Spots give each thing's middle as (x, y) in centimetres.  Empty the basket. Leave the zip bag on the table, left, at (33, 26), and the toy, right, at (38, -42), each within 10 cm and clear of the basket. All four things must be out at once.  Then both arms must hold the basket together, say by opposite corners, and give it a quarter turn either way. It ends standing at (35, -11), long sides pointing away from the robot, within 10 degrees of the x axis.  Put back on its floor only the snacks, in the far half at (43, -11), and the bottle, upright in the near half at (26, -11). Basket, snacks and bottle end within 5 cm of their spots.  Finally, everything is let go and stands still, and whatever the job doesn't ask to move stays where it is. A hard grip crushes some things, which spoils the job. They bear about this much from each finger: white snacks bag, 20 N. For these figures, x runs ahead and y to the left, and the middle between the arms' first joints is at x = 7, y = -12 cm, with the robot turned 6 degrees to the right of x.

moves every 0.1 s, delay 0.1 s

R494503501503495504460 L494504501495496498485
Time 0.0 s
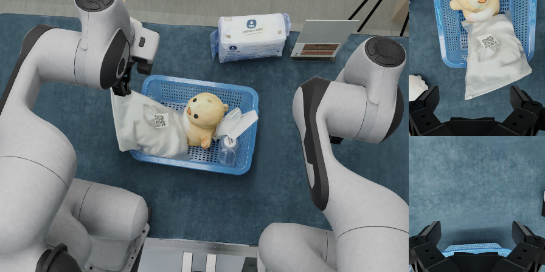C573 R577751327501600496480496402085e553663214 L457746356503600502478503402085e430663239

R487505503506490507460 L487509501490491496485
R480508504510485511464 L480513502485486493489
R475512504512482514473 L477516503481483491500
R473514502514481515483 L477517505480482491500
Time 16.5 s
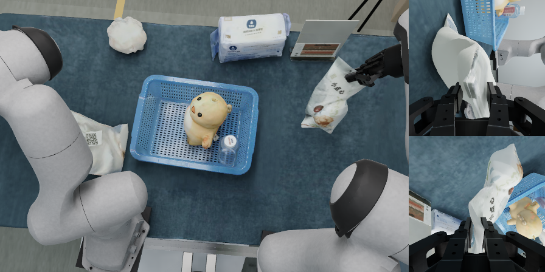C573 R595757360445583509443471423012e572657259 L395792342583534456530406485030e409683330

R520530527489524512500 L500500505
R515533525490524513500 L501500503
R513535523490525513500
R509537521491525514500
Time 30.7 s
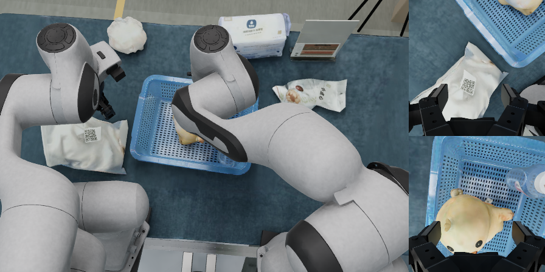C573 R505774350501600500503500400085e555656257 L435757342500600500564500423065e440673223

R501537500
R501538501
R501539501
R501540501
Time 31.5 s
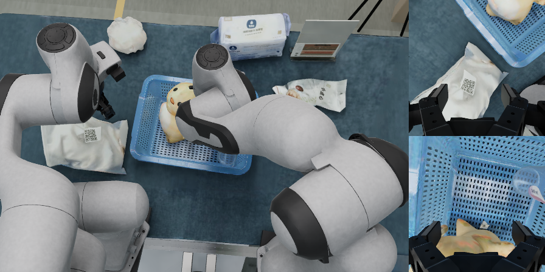C573 R505792349500600500504500400085e550658268 L435757342500600500564500423065e440673223

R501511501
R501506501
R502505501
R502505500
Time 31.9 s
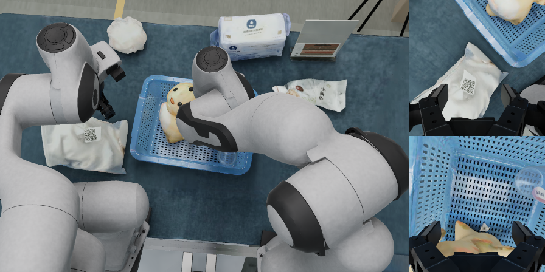C573 R505796350500600500504500400085e549659271 L435757342500600500564500423065e440673223

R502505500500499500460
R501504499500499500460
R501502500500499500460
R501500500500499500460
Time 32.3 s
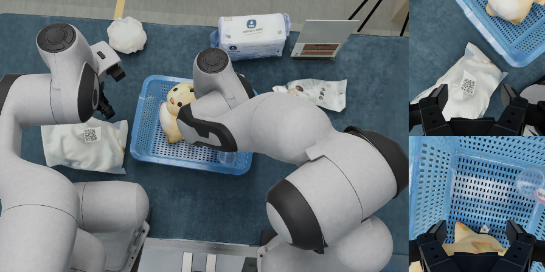C573 R506797349500600500505500400067e549659271 L435757342500600500564500423065e440673223

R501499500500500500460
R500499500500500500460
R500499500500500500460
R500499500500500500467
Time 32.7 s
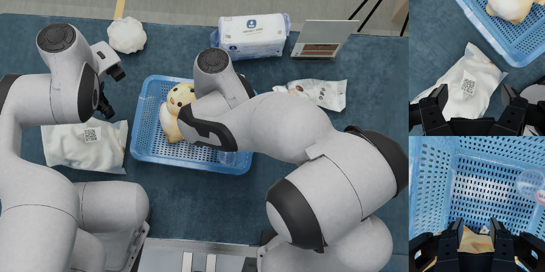C573 R506797350500600500505500400029e549659272 L435757342500600500564500423065e440673223

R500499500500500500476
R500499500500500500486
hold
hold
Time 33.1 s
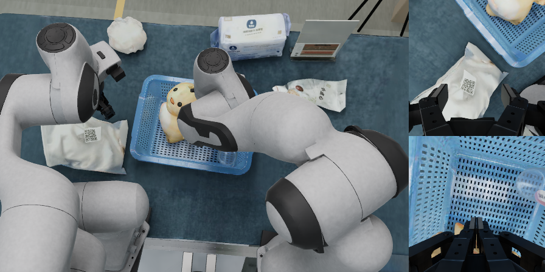C573 R506797350500600500505500400001e549659271 L435757342500600500564500423065e440673223

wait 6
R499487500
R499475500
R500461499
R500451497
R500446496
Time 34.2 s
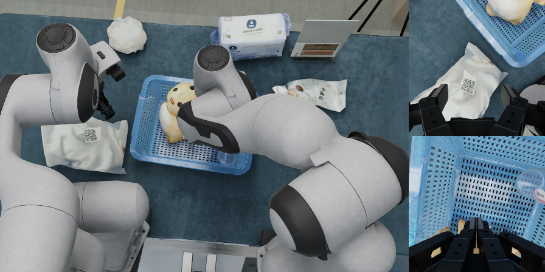C573 R506792351500600501506501400001e551658268 L435757342500600500564500423065e440673223

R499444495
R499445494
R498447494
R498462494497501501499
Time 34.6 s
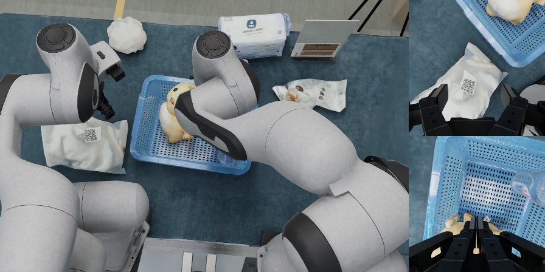C573 R506776351501600502506502400001e554656258 L435757342500600500564500423065e440673223

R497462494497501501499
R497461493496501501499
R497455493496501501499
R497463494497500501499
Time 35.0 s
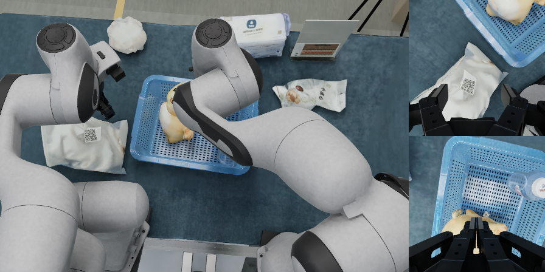C573 R507766351502600503506503400001e557655252 L435757342500600500564500423065e440673223

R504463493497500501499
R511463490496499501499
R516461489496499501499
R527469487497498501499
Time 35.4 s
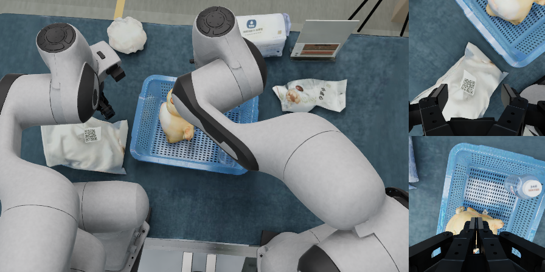C573 R508755351502600503507503400001e559655247 L435757342500600500564500423065e440673223

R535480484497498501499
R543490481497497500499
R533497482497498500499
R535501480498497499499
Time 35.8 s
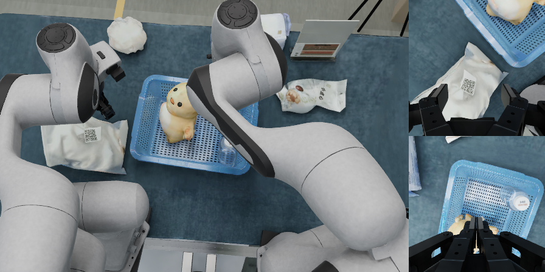C573 R518747349502600503509502400001e562656240 L435757342500600500564500423065e440673223

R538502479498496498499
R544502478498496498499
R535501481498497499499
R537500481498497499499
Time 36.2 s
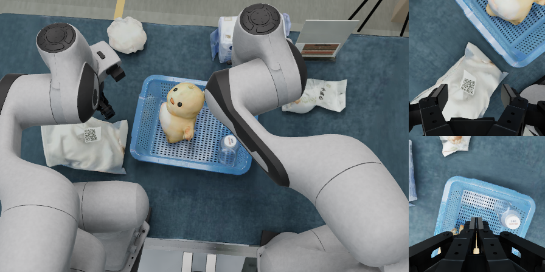C573 R529748346504600502512502401001e565657234 L435757342500600500564500423065e440673223

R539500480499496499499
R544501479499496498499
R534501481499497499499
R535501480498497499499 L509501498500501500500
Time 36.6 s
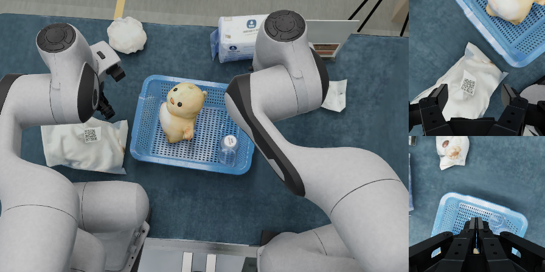C573 R540748343505600503516502401001e567658228 L435757342500600500564500423065e440673223

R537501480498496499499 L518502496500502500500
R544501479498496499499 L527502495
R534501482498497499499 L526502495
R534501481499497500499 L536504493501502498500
